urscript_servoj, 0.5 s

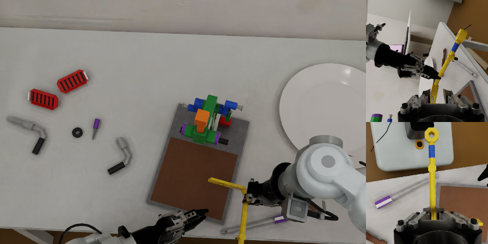R joints -16 33 -39 107 -35 34 -61, 385 -129 77, 3 31 -95, 9 95 31, 12. L joints 71 -47 11 -109 61 -11 0, 336 -27 117, 49 -82 -28, -32 13 -94, 28. Camera 113 -1 1092, 42 3 -91, 8 -100 0
servoj([-0.2794, 0.5769, -0.6847, 1.8589, -0.6026, 0.5909, -1.0714]) # right
rq_move(221) # right
servoj([1.2316, -0.8181, 0.1932, -1.9072, 1.0644, -0.1925, 0.0037]) # left
rq_move(176) # left

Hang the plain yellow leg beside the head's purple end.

servoj([-0.2418, 0.5708, -0.7335, 1.8593, -0.6003, 0.5810, -1.0489]) # right
rq_move(255) # right
servoj([1.1676, -0.8681, 0.2991, -1.8402, 1.3520, -0.1816, -0.0679]) # left
rq_move(179) # left
